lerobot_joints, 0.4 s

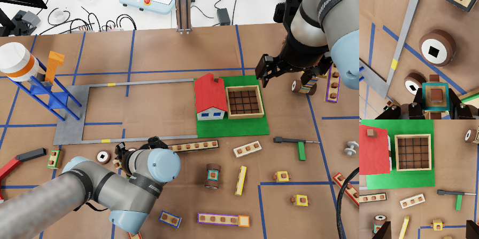R joints 91 -90 91 -93 -92 0, 502 -246 335, 2 -4 -100, 1 -100 4, 87. L joints -117 -103 -131 -39 128 28, 382 221 60, 22 57 -79, -77 -39 -50, 32. Camera 192 -19 828, 41 5 -91, 0 -100 -5
{"right_j1.pos": 90.5, "right_j2.pos": -89.8, "right_j3.pos": 90.7, "right_j4.pos": -93.4, "right_j5.pos": -91.8, "right_j6.pos": -0.2, "right_grip.pos": 100, "left_j1.pos": -116.7, "left_j2.pos": -103.5, "left_j3.pos": -131.4, "left_j4.pos": -39.0, "left_j5.pos": 128.4, "left_j6.pos": 28.5, "left_grip.pos": 36}

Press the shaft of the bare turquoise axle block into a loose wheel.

{"right_j1.pos": 90.5, "right_j2.pos": -89.8, "right_j3.pos": 90.7, "right_j4.pos": -93.4, "right_j5.pos": -91.8, "right_j6.pos": -0.2, "right_grip.pos": 100, "left_j1.pos": -114.8, "left_j2.pos": -105.3, "left_j3.pos": -132.0, "left_j4.pos": -36.8, "left_j5.pos": 133.6, "left_j6.pos": 45.7, "left_grip.pos": 0}
